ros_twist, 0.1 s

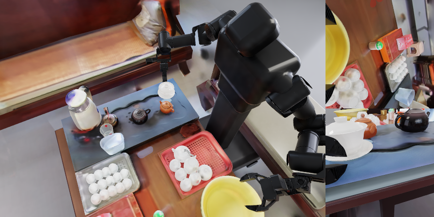R 234 -385 71, 29 79 -53, -17 -51 -85, 13. L 262 434 273, 76 -32 -57, -39 -92 -1, 94. Camera 636 484 1223, -22 -50 -83, -91 41 0

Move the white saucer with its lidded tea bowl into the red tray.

right_twist: {linear: {x: -0.005, y: 0.026, z: -0.006}, angular: {x: 0.00, y: 0.00, z: 0.00}}
right_gripper: {position: 0.013}
left_twist: {linear: {x: 0.000, y: 0.000, z: 0.000}, angular: {x: 0.00, y: 0.00, z: 0.00}}
left_gripper: {position: 0.094}
